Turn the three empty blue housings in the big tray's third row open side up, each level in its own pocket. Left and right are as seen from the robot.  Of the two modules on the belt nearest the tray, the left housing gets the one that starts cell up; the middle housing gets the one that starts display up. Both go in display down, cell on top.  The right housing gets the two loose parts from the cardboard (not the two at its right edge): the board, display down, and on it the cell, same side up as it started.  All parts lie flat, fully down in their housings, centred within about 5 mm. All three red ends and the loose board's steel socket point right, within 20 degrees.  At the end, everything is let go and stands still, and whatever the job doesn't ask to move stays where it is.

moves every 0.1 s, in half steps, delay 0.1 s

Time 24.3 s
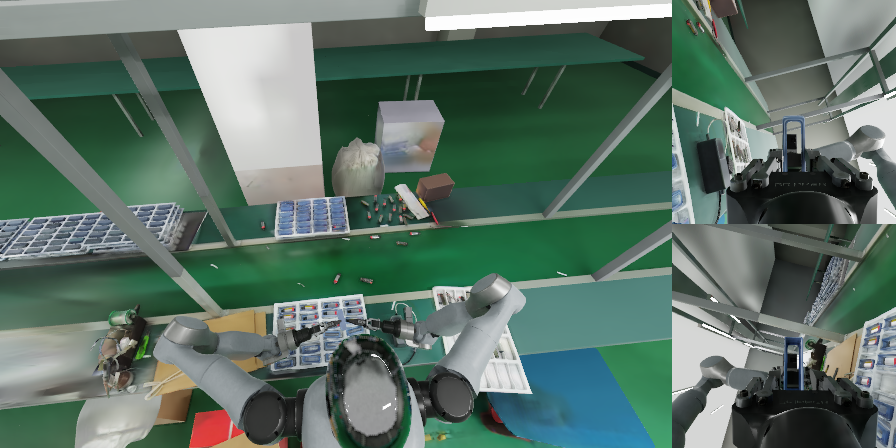C550 R504765340401494515497597524035e621691332 L497764341595493531501403476026e377694304

hold
R490498501
R482498500
R480498498
R488500497
R490500499
R486500501
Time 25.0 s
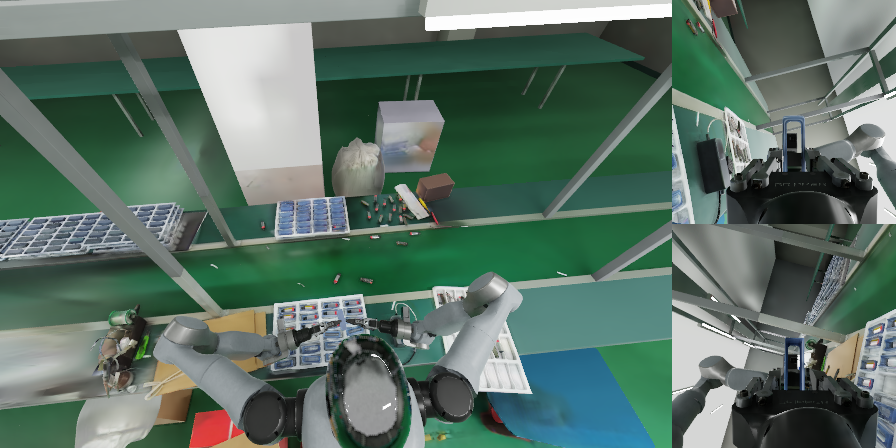C550 R502765340401494515497597524035e619692334 L497764341595493531501403476026e377694304

R484498498
R486498499
R488498499
R492500499498498500484
R496500498498498500484
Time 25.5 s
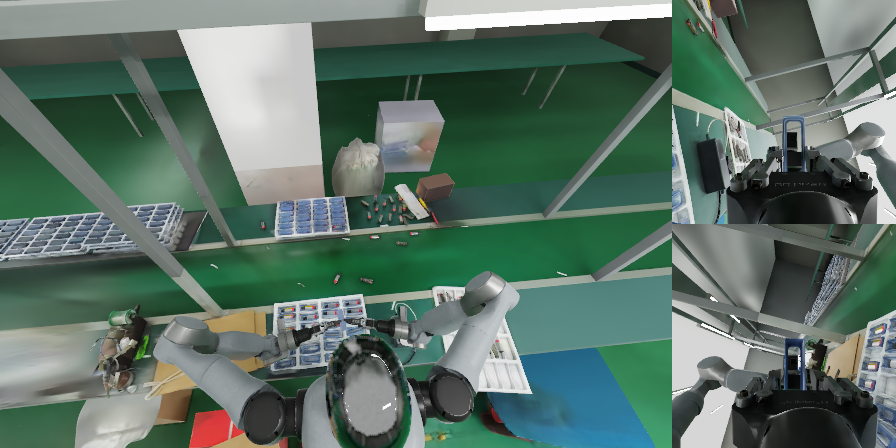C550 R499765341401494514497597524032e618692335 L497764341595493531501403476026e377694304

R498500500500500500489
R498500502500500500494
R498500502500500500494
R498500500500500500494
R500500500500500500504
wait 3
L500500498500500500514
L500500498500500500512
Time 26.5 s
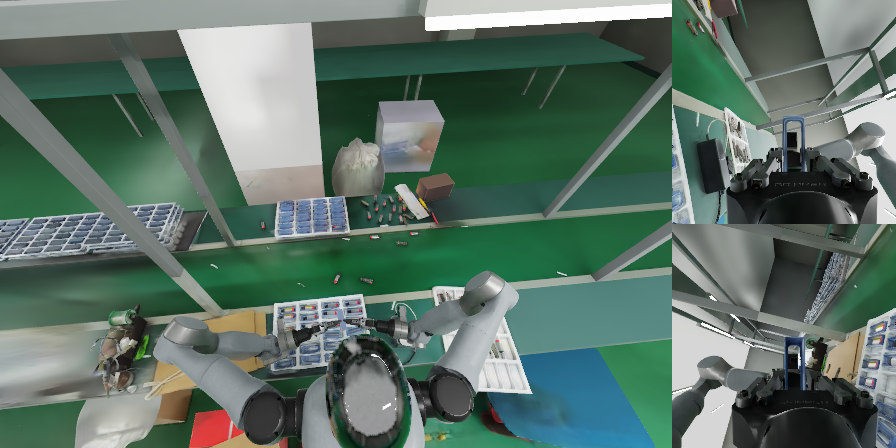C550 R498765340401494514497597523026e618692335 L497764341595493531501403476027e377694304

L500500500500500500509
hold
hold
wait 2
L478502494
L459504486
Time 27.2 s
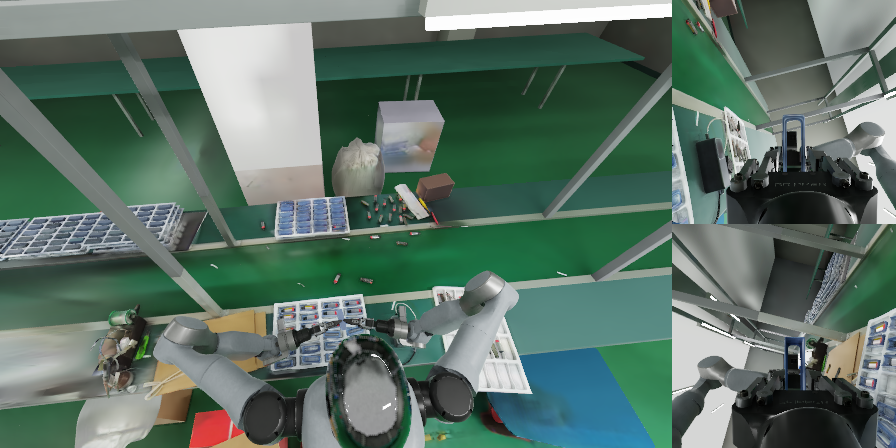C550 R498765340401494514497597523026e617692336 L497764341595493531501403476037e377694303

R486512501511492491500 L447504491500496500500
R470522499520484482500 L446500499500494500500
R463522504526482478500 L444498500500492498500e485488468
R466524503526482478500 L444496500500492498500e485490466
R466526503524480478500 L446500501500490500500
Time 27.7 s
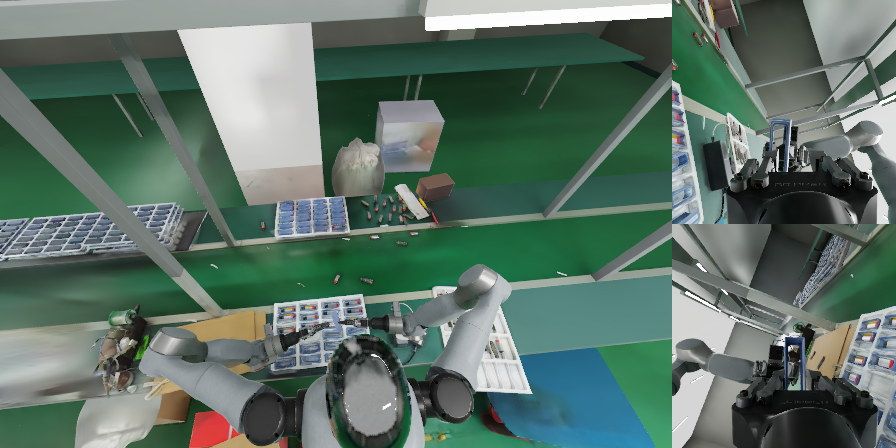C550 R493770340400505504506593536026e611687340 L483764339593492535500403476037e372692294

R466526503524480478500 L446498501500490498500
R466526503524480478500 L446498499500492498500
R466526501524480478500 L444498500500492498500
R466526503526480478500 L444498500500492498500
R468526503526482478500 L446500499500492500500e484506434
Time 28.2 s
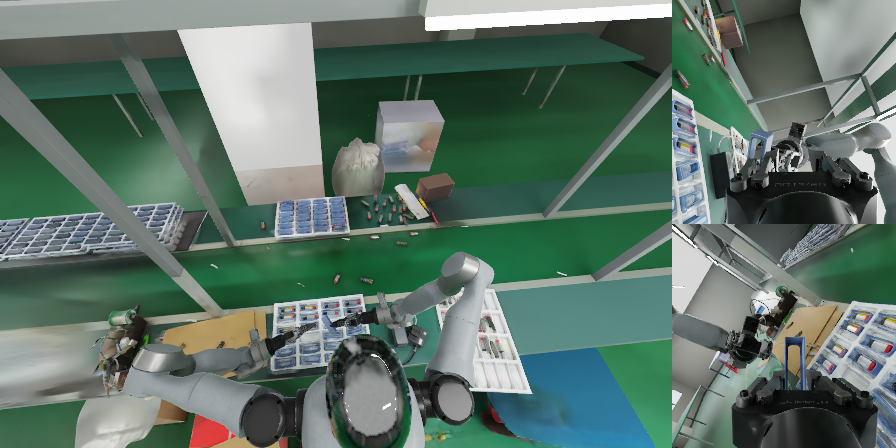C550 R485778340404526489516580557026e596677346 L469763339590490542500403476037e368691282

R468526503524482478500e444466513 L446498501500492498500e485510428
R466526499524480478500e447470509 L443496502502490498500
R464524502524480480500 L443496502502490498500
R464524502524480480500 L444496500500492498500
R466526503526480478500 L446498501500492498500
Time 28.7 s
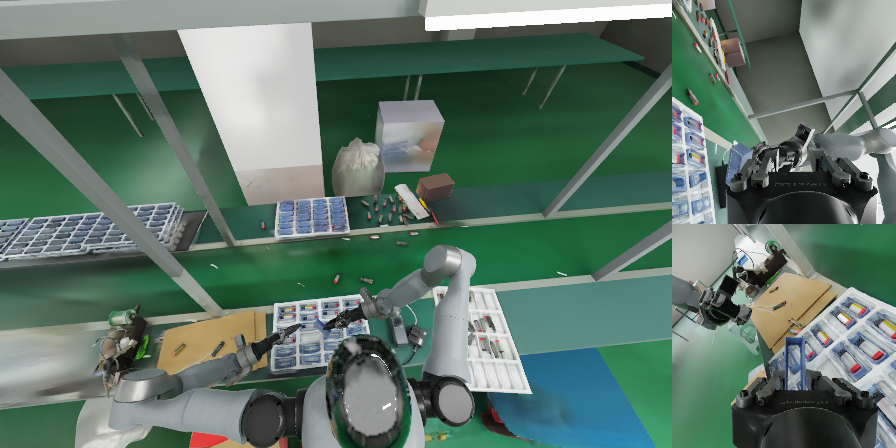C550 R478786341414548482519562576026e581669349 L455762338587488549501403476037e365693266

R466526501526480478500e464486502 L443498502500490498500
R466526501524480480500e480498502 L444498500500492500500e501518430
R463522504522482482500 L442498500500490500500
R466526501524480480500 L441496502502490498500
R466528501526480480500e460500502 L444498500502492498500
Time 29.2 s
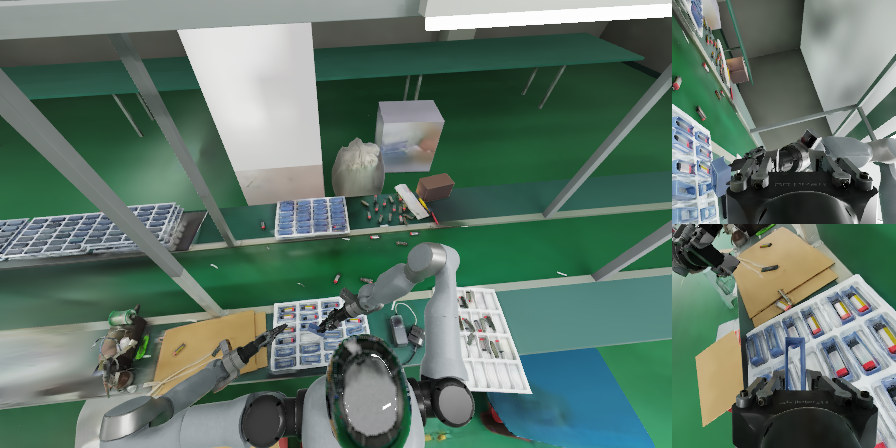C550 R471795341429568481515540590026e568665350 L441761338582487555501403476037e365696250

R468530501524480478500e473514505 L456500502500494500500e509520453
R464526498522482480500 L466500501500494500500e509522451
R466528499524480480500 L482498502
R474530499522480482500e473528507 L496500502
R480518500513488489500e505538513
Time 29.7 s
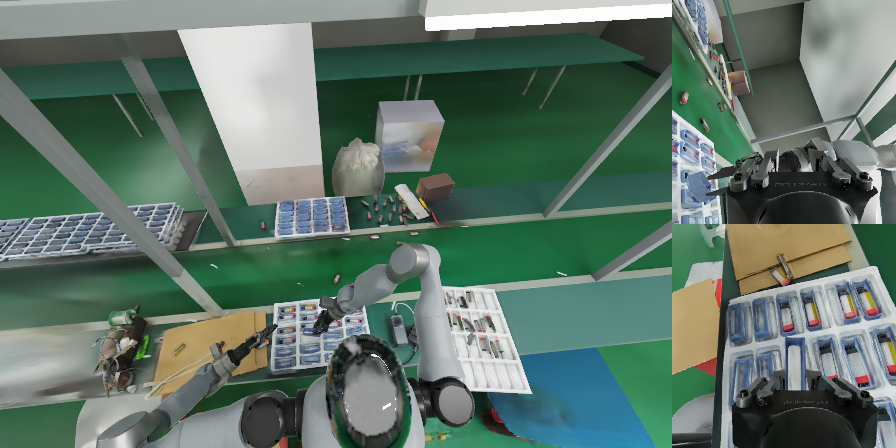C550 R465803342449585487503517599026e556666351 L433761338580486559501403475037e366699242

R482514496509494493500
R486516501511492493500 Le504512484
R486516497511490493500e501536510 Le506514480
R488512497509494493500e509538511
R488506497505496494500
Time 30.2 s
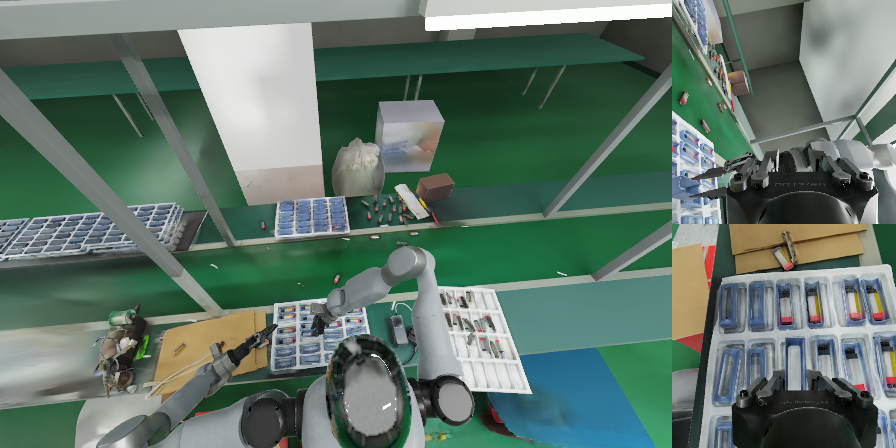C550 R463808343457590493496506600026e555674353 L433761338580486559501403475037e367701240

R490506499504496496500
R494510499506494497500e509534507
R494512497507494495500e513542509 Le506516478
R492508495502498496500 Le508518477
R492500497
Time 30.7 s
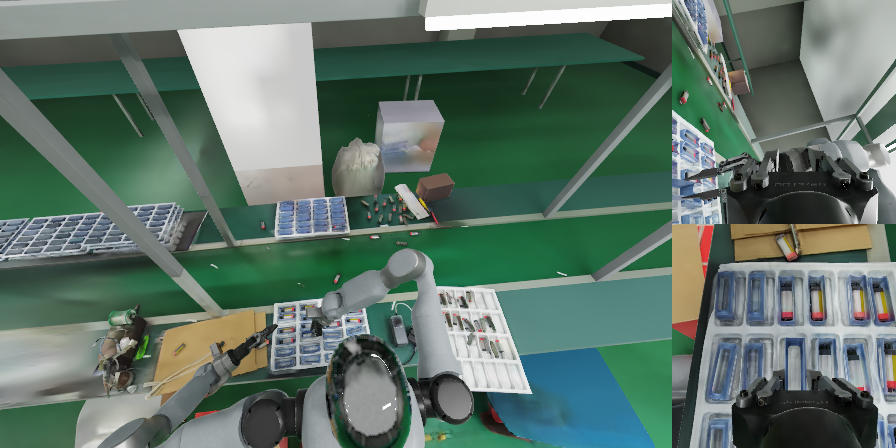C550 R462811343463593496492501600026e557680354 L433761338580486559501403475037e367702238

R496500500
R496498500
R496498498
R496498498
R496498498
hold
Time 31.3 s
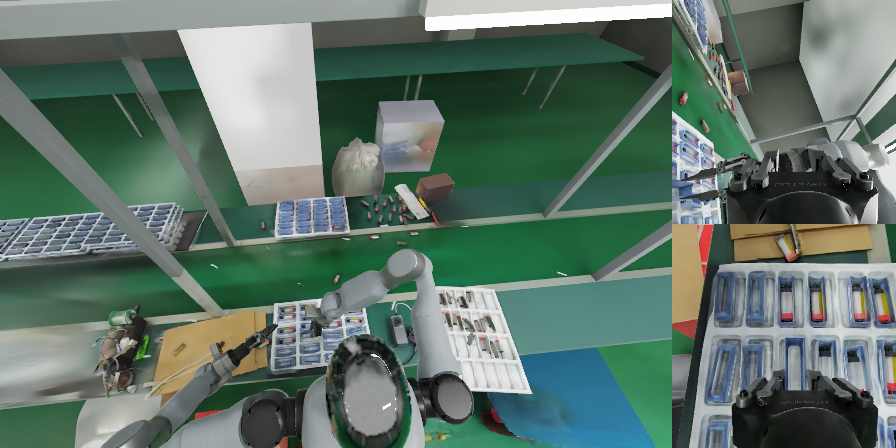C550 R462811343463593496491501600026e556681354 L433761338580486559501403475037e368703237

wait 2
R498506498
R498510498
R498510498e514528503
R500510500e518530506
R498510498
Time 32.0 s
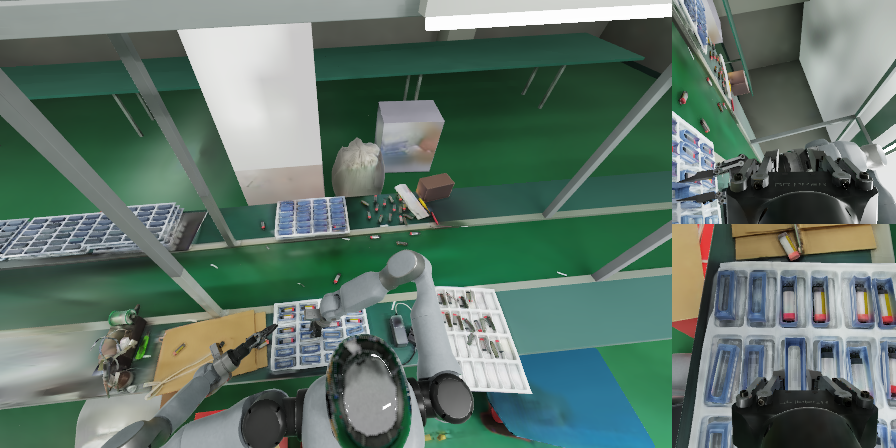C550 R461813342463593496491501600026e556684355 L433761338580486559501403475037e368703237

R500508500
R502510502
R502512502
R502512502
R502512500e504516502
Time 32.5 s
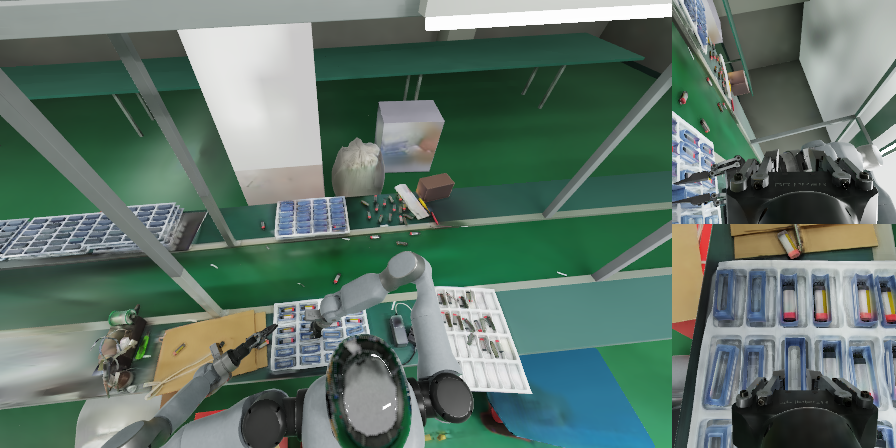C550 R461815342463593496491501600026e557687355 L433761338580486559501403475037e368703237

R502514500502502500500e506518503
R500510500
R500508498
R500512500
R502510500
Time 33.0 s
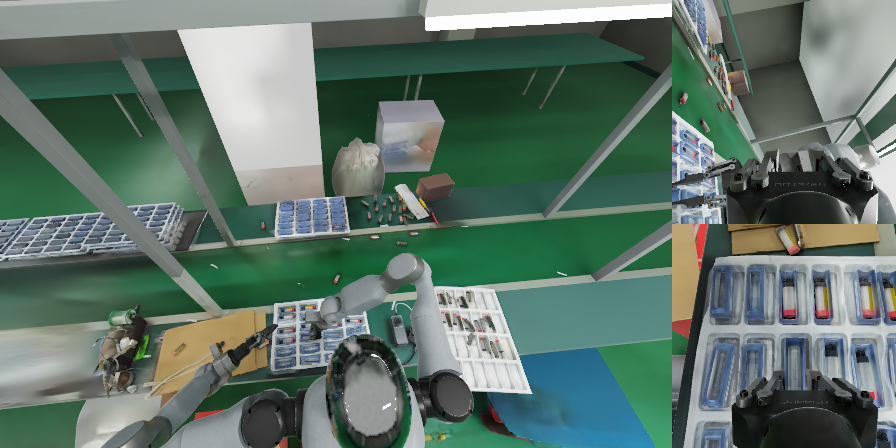C550 R461817342462593497492500600026e557690355 L433761338580486559501403475037e368703237

R504506500500500500514
R502504500500500500508
R502504500
R504502500
R504502500
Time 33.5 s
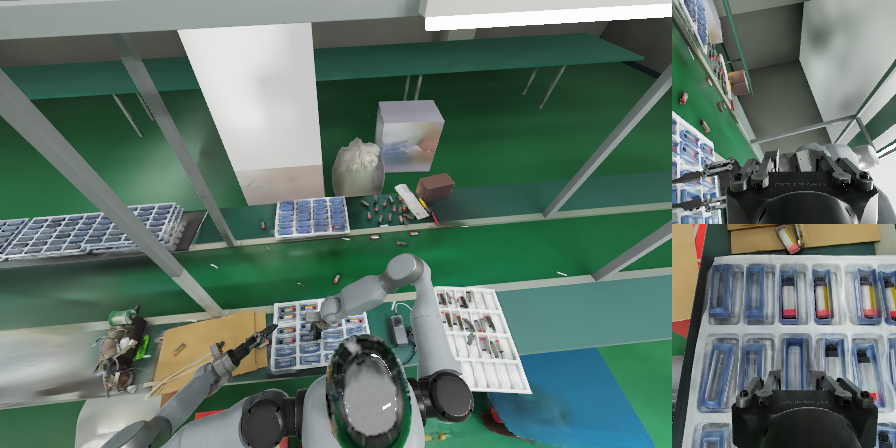C550 R461818342462593497492500600034e558690355 L433761338580486559501403475037e368703237

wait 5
R500480500
R500460500
R514454505500504498500
R532460505500506496500
R546474506500506496500
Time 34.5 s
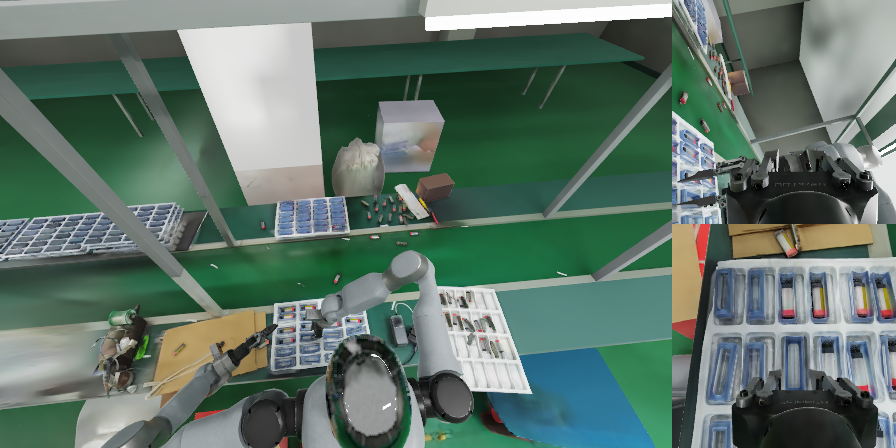C550 R464812342464593497494501600034e561686355 L433761338580486559501403475037e368703237

R552482505500504496500
R558492506501506494500
R558496506501506494500
R534498501
R532502503500502496500e505476494
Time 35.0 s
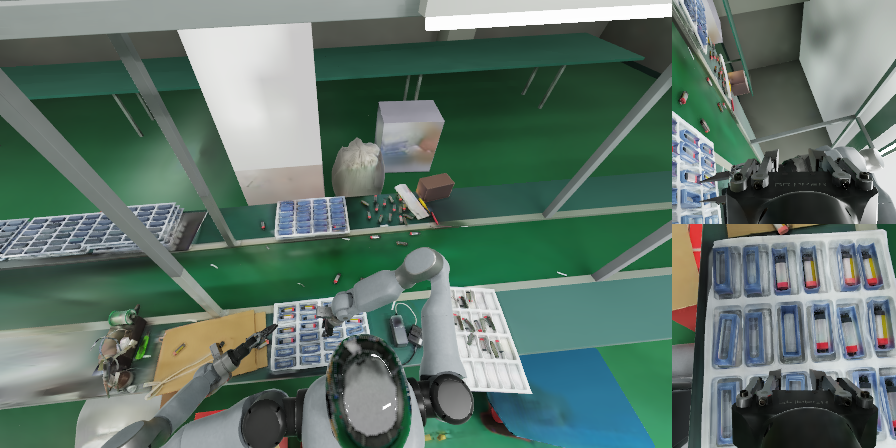C550 R476809344467594499499501600034e570680354 L433761338580486559501403475037e368703237

R534502505500504496500e503474494
R536502506
R522502502
R518506502500502498500
R514506501
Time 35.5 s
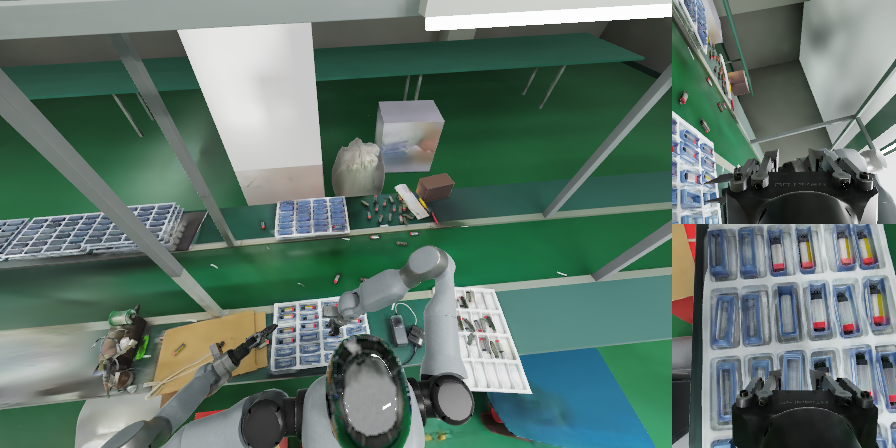C550 R483809344469595500501500600034e572677353 L433761338580486559501403475037e368703237

R514508503498502498500e494490499
R514508503e492490499
R512506505502502496500
R510506503
R510504499
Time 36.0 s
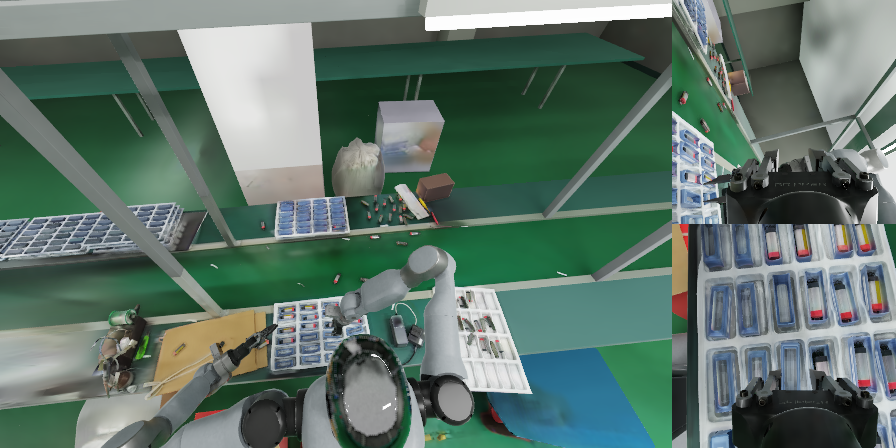C550 R487811345471596501503500600034e572676353 L433761338580486559501403475037e368703237

R510504499
R504502500
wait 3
R498504500
R496508498
R494510495
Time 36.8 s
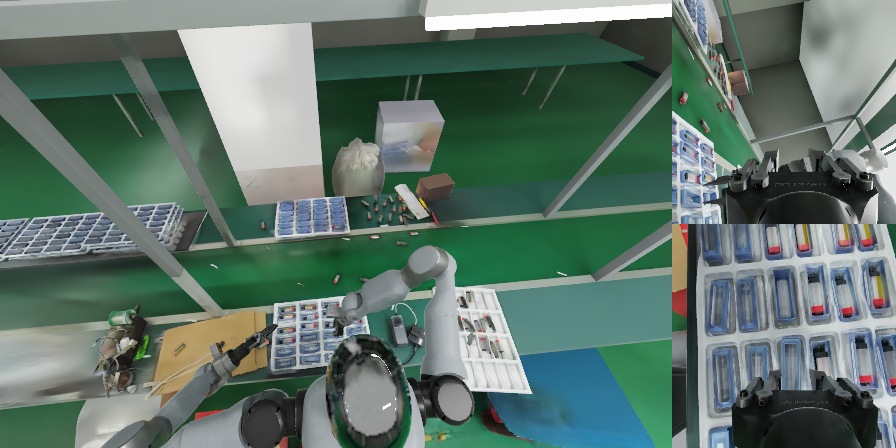C550 R488812345471596501503500600034e572676353 L433761338580486559501403475037e368703237

R496512496
R496512498
R498512500
R498512500
R498514500
